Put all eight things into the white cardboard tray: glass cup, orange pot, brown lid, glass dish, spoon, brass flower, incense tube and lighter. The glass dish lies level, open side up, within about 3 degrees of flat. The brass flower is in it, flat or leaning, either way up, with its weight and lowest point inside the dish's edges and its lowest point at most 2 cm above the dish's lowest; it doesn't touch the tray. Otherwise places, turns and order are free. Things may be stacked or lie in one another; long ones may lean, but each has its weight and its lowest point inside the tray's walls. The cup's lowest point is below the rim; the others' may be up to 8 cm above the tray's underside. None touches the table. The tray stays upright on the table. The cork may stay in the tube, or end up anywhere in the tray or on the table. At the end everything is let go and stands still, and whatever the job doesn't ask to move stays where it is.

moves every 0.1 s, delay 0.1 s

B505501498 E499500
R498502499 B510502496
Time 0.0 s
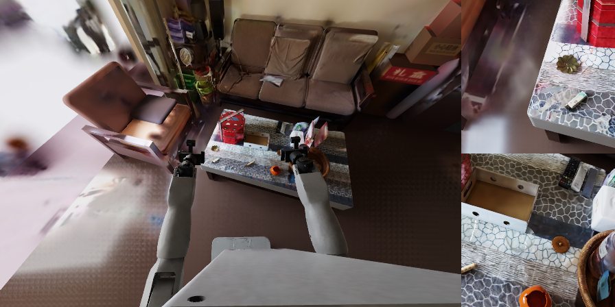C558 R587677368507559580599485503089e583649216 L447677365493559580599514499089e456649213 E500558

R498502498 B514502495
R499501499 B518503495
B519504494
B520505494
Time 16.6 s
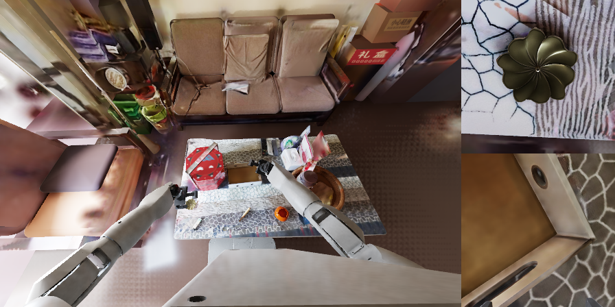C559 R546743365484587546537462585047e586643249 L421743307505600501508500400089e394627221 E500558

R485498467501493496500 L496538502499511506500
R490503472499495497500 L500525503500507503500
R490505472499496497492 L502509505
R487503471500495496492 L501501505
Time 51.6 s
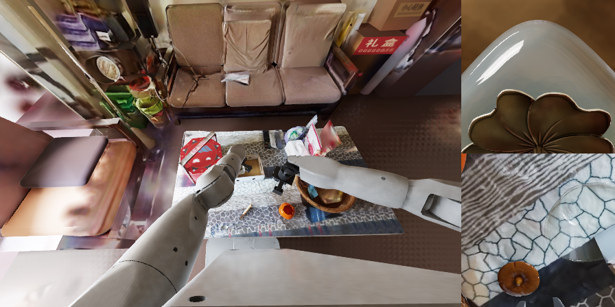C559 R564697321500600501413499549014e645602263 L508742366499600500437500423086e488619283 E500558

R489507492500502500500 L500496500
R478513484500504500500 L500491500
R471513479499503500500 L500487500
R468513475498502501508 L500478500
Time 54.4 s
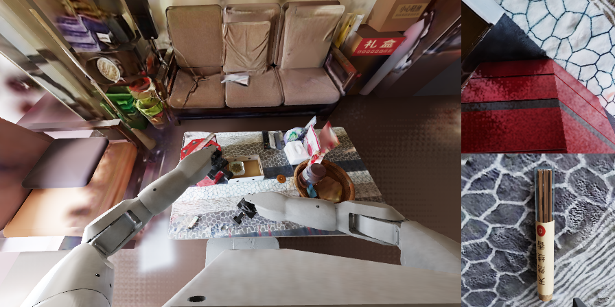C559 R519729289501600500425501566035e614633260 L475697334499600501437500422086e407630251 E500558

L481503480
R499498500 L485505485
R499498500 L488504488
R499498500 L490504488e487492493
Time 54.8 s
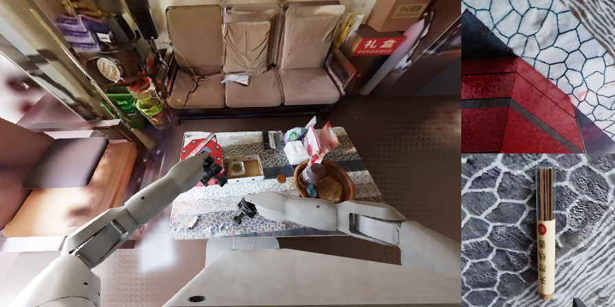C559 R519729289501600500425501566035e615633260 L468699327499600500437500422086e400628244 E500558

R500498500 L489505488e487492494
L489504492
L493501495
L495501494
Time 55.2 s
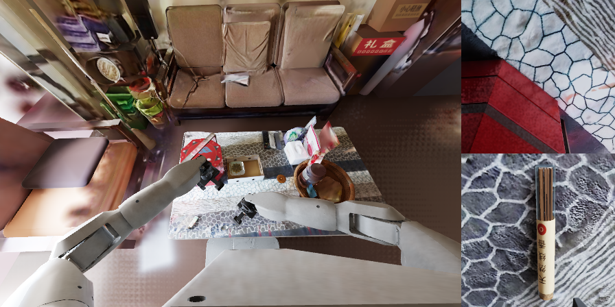C559 R519729289501600500425501566035e615633260 L464701323499600500437499422086e396626241 E500558

L495502493
L494503493
L495501494
L497500496
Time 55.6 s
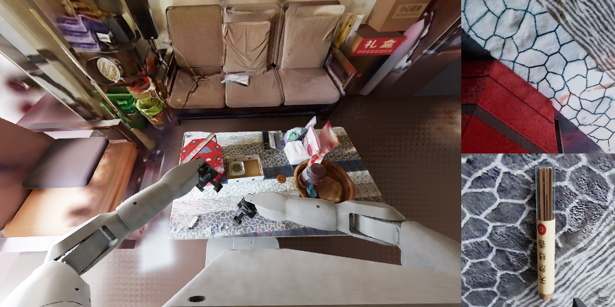C559 R519729289501600500425501566035e615633260 L463702321499600500437499422086e395625240 E500558

L499499498
hold
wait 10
R499513501
R498527501
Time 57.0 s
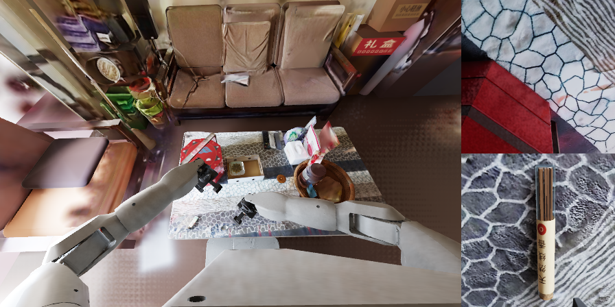C559 R519731291500600501425500566035e614634260 L462702321499600500437499422086e395625239 E500558

R499531500
R496521494
R496517494
R497515497
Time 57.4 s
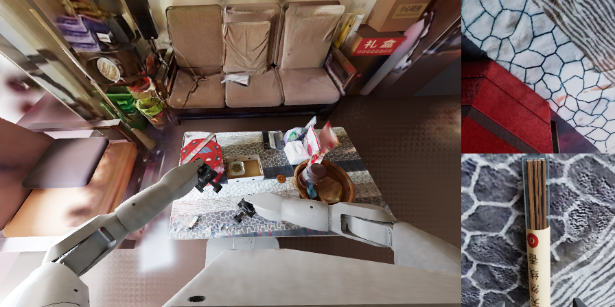C559 R519740292501600501425500566035e610636259 L462702321499600500437499422086e395625239 E500558

R498514499
R498510497
R498508497
R498507497
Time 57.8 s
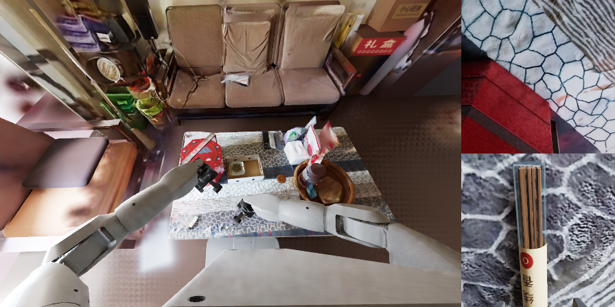C559 R519745292501600502425500567035e607638258 L462702321499600500437499422086e395625239 E500558

R498507497
R498505497
R498505497
R498506497
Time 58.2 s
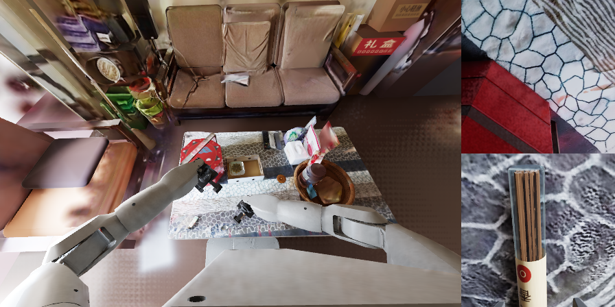C559 R519747293501600502425500566035e606638258 L462702321499600500437499422086e395625239 E500558

R498504496e496503494
R498501496499499500495e497502494
R498500495499499500495
R499500497499500500490
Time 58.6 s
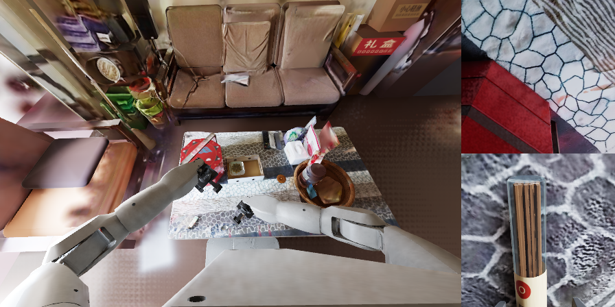C559 R518749291500600501425499566030e605640256 L462702321499600500437499422086e395625239 E500558

R499499498499500500490
R499499498500500500490
R499498499500500500490
R499498499500500500490
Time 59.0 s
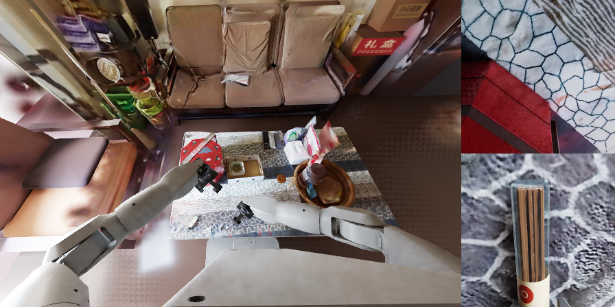C559 R519750292501600501425500566017e605640256 L462702321499600500437499422086e395625239 E500558

R500499499500500500492
R499498499500500500493
R500498499500500500495
R500499499500500500495
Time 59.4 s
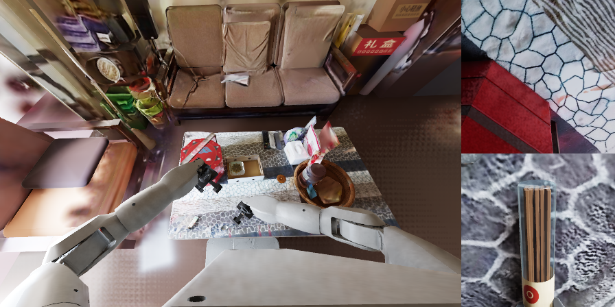C559 R518750291500600501425500566014e605640256 L462702321499600500437499422086e395625239 E500558

R500499499500500500505
hold
hold
hold
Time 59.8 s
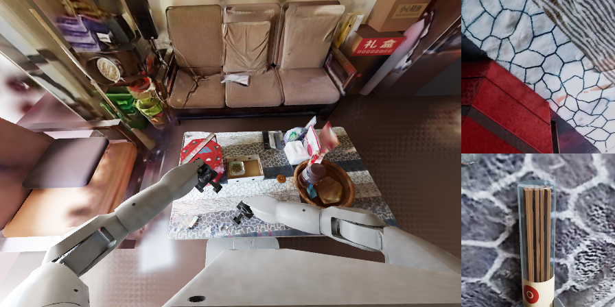C559 R518750291500600501425500566014e605640256 L462702321499600500437499422086e395625239 E500558

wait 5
R500498500
R500498500
hold
hold
R501491500
R501483501
R501470505500502500500
R505461510500504500500
R509455527501506500500
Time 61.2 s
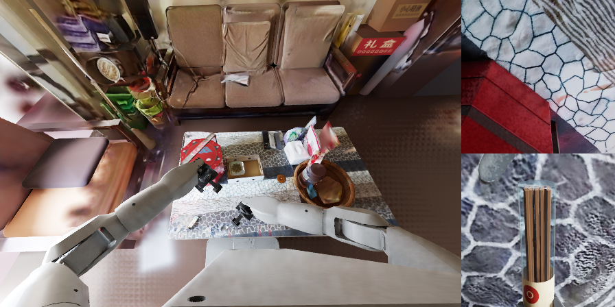C559 R518741289501600499426501567014e608638257 L462702321499600500437499422086e395625239 E500558

R512455541501508500500
R512467545501507500500
R511479541501506500500
R510485537501505500500
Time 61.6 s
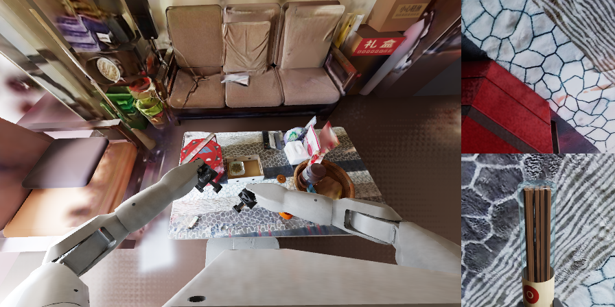C559 R520728304500600501433499574014e612634262 L462702321499600500437499422086e395625239 E500558

R508492521500503500500
R508495523500503500500
R509496530499504500500
R511496538500505499500
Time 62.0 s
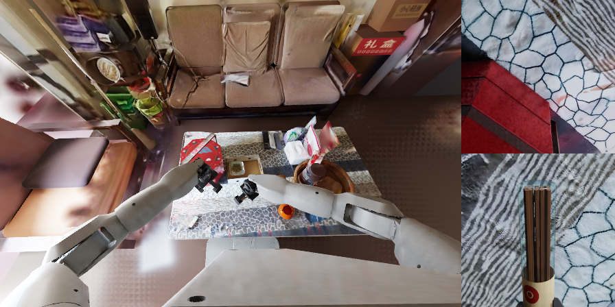C559 R523727313500600500437500577014e612632265 L462702321499600500437499422086e395625239 E500558

R506492531501504500500
R503493529501503501500
R505497531500504501500
R508499537500505499500
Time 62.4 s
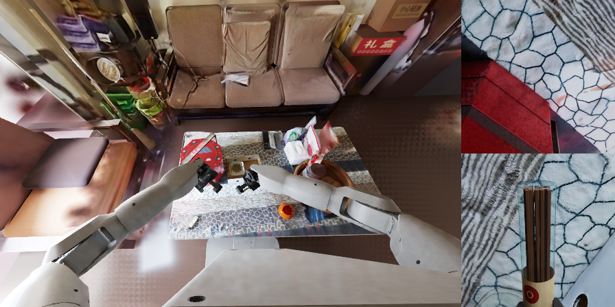C559 R527726327500600500442500582014e609631269 L462702321499600500437499422086e395625239 E500558

R505498525500503499500
R503495529501503501500
R504496534501504501500
R508499537501505500500
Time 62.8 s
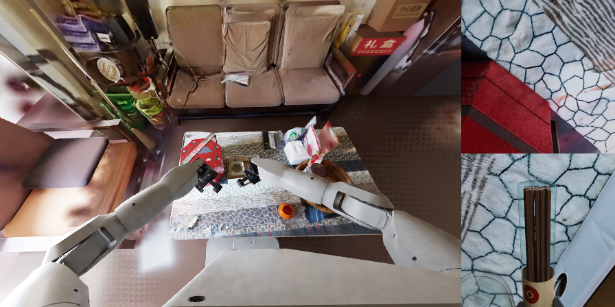C559 R529727337501600500447501585014e605630273 L462702321499600500437499422086e395625239 E500558

R505496528501504500500
R502498522500503500500
R502502519500502501500
R502503518500502501500
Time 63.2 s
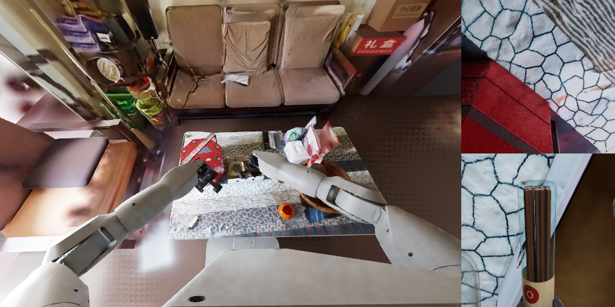C559 R531727346501600500451500587014e600629276 L462702321499600500437499422086e395625239 E500558

R502501515
R502501512500502500500
R500498512
R500498511
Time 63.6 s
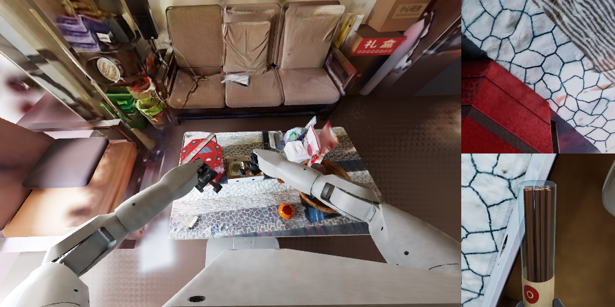C559 R532730350501600500453501588014e597630277 L462702321499600500437499422086e395625239 E500558

R501498511501501500500
R501499511
R500498510500501500500
R499497507
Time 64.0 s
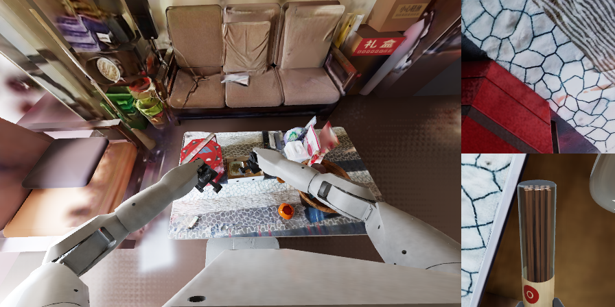C559 R532731353502600500454501589014e594629278 L462702321499600500437499422086e395625239 E500558

R499495505
R500496503
R501496503
R501496503
R501496503
R501496503
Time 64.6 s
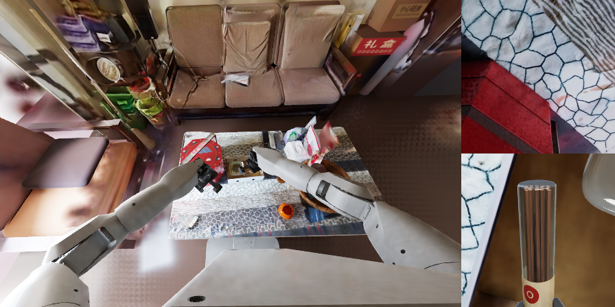C559 R532731354501600500454501589014e593629279 L462702321499600500437499422086e395625239 E500558

R500497502
R500498501
hold
hold
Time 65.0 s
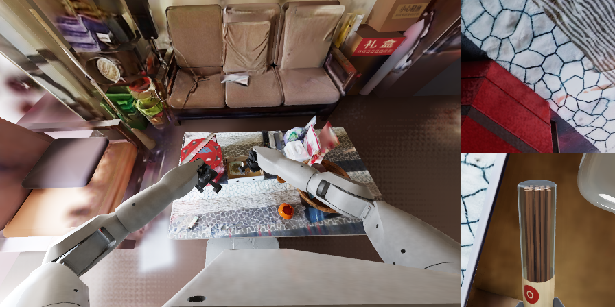C559 R532730355501600500455501589014e593629279 L462702321499600500437499422086e395625239 E500558

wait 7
R498513497
R496524495
R494526494
R493522493
R495518495
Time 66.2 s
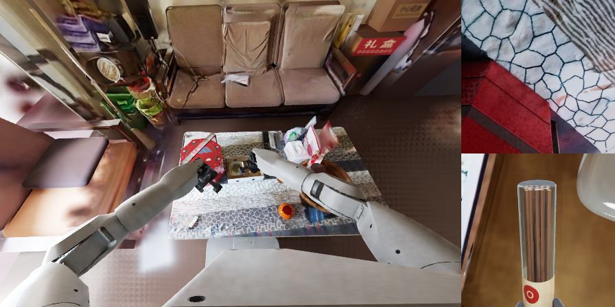C559 R531739355501600500455500589014e587631279 L462702321499600500437499422086e395625239 E500558

R498514498
R498509498
R498507498
R498507499
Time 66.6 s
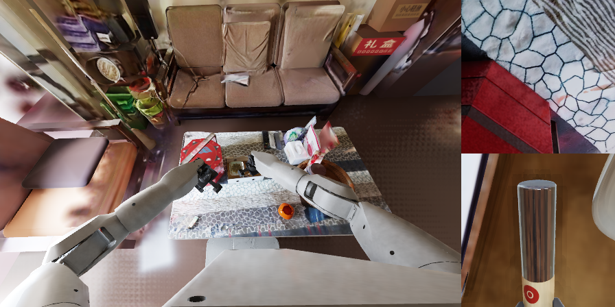C559 R531743355501600500455500590014e583632278 L462702321499600500437499422086e395625239 E500558

R498507499
R498505498
R498505498
R499506499
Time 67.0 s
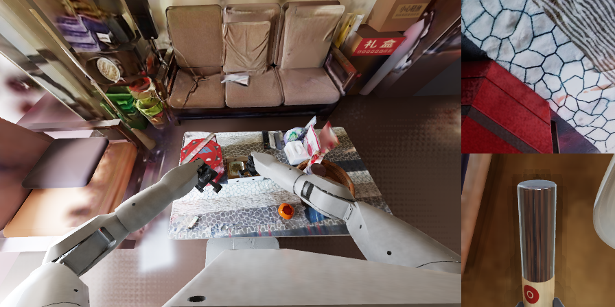C559 R531745355501600500455500590014e580632278 L462702321499600500437499422086e395625239 E500558

R499506498
R498503498500500500514
R498500498500500500507
R499499498
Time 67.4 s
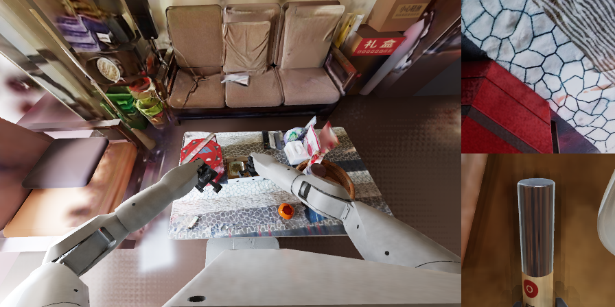C559 R531747355501600500456500590022e578632278 L462702321499600500437499422086e395625239 E500558

hold
hold
hold
hold
hold
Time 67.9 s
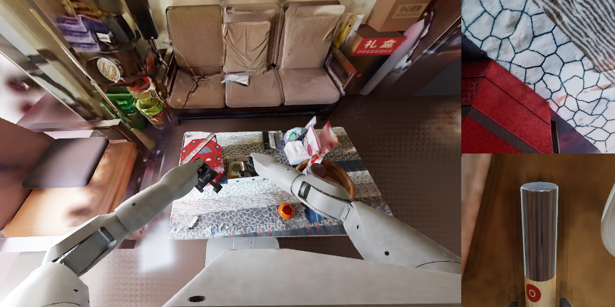C559 R531748354501600500456500590021e579633278 L462702321499600500437499422086e395626238 E500558

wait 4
R500494500 L506504487499495499494
R499489500 L512510475498489498494
R500486500 L516514466497489497493
R505479499500499500500 L517515464497489497488
R508473498 L520514465498488497488
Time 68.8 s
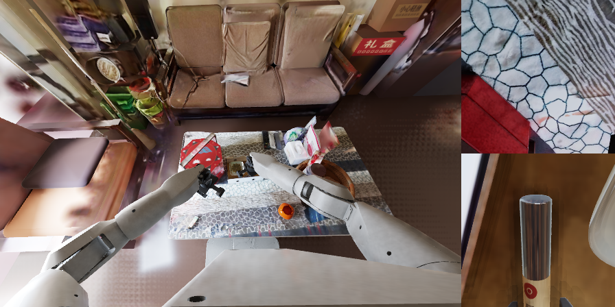C559 R529744354500600500455500589021e582632278 L465706312501600499449499414075e395627234 E500558

R509472498 L519512468498488497494
R516474490501498500500 L518512468498489497489
R519474482501496500500 L518512469499489497494
R525474479500496499500 L518513468499489497495
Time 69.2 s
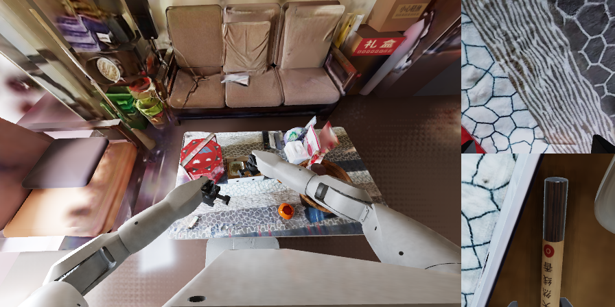C559 R531733351499600501452498588021e594631277 L472711301505600498465500406059e397631226 E500558

R520487485 L513508478498493498500
R520492483500498499504 L513508478498493497494
R519490477500497500500 L514509478500490497490
R521488470499496501500 L517512471500488497492
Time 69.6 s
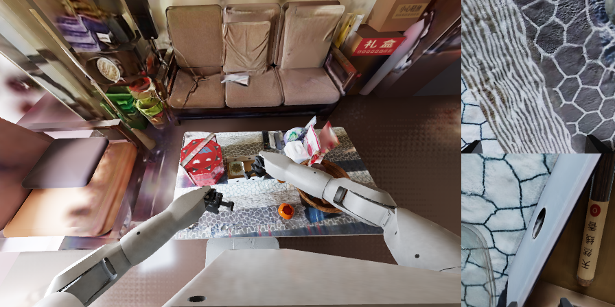C559 R538726343499600502448498585024e609628272 L477716293509600500480502402049e399634217 E500558

R521495480 L514510472497494498500
R524497481500498499500 L515510474498494497490
R522495476500497500500 L515510478500490497494
R522493470500496500500 L517512473500487497495
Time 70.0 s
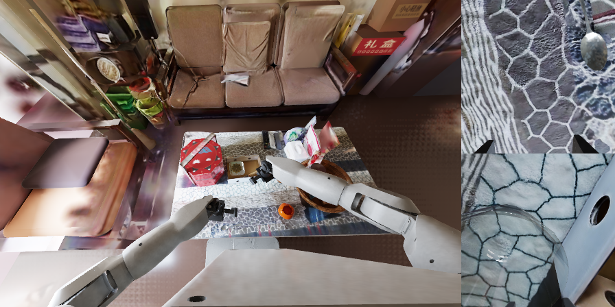C559 R546724335500600501445499583024e620626267 L481720285511599501493502400037e403636208 E500558

R519498480 L514510472497493498500e516508471
R522499480499498499506 L515512474498494497494e520508468
R522498477500497500506 L516515479500490497490
R523496471500496501500 L518519474499488497492
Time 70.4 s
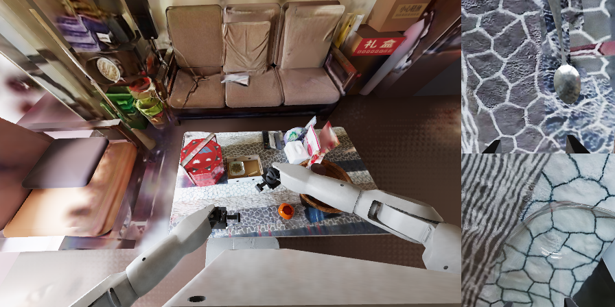C559 R553724327500600501442500582027e628624262 L486725276514599501503501400031e408639199 E500558

R521499480 L514514476498493498500
R523501478499498499500 L509505486498498498500e515503481
R521499477500497500500 L503499498e512502488
R522498471500496500500 L500497504
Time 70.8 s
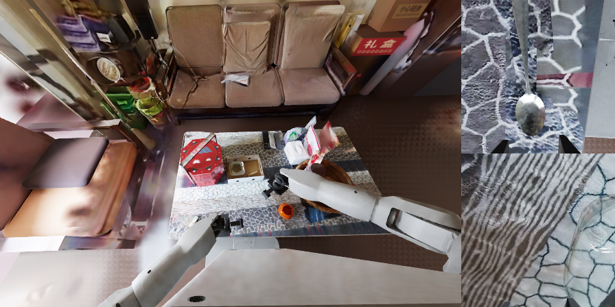C559 R561723317499600501438499579028e637620256 L489730270516599502512500401026e414641190 E500558

R519500479 L504498498
R521501478499497499505 L504498497
R520499476500496500505 L502498500e510501491
R523498472500496501500e520487477 L501498501e512502490
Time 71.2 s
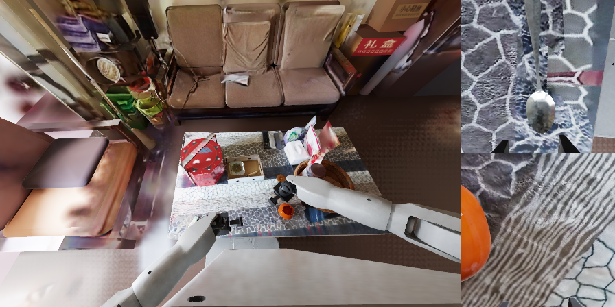C559 R569724308500600501435499576032e644616250 L489730270516599501511499401026e416642189 E500558

R521500480e514491482 L503498499
R521504475499498499500 L501499497
R520502475500497499500 L498499500
R520500474500496500500 L498498501e510501490
